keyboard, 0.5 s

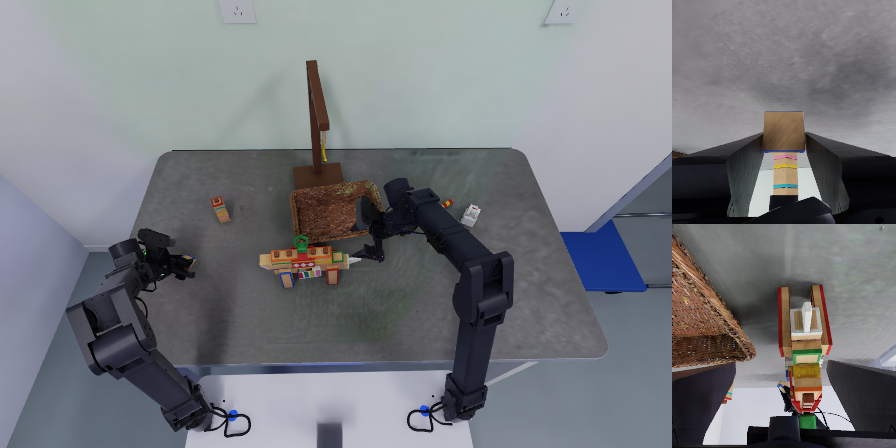R 56 815 484, -70 72 -3, 1 -2 -100, 78. L -428 898 476, 25 72 65, -93 0 36, 31. Camera 955, 1 83 56, 100 -1 0

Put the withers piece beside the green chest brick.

R> d43 r25 w22 e6 L> d57 r27 w18 e12 x31
